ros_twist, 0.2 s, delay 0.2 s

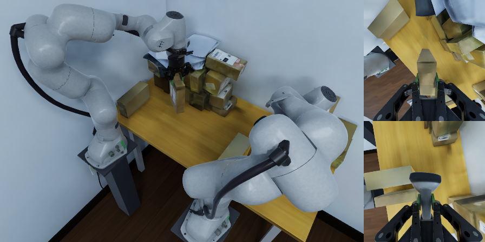R 423 -341 208, 8 38 -92, 99 -13 3, 32. L 341 143 303, 4 2 -100, 85 -53 2, 44. Camera -408 -445 1113, 52 39 -76, 60 -80 0

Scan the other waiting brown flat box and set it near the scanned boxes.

right_twist: {linear: {x: -0.002, y: 0.000, z: -0.001}, angular: {x: 0.00, y: 0.00, z: 0.00}}
right_gripper: {position: 0.000}
left_twist: {linear: {x: 0.048, y: -0.118, z: 0.021}, angular: {x: 0.00, y: 0.00, z: -0.51}}
left_gripper: {position: 0.003}
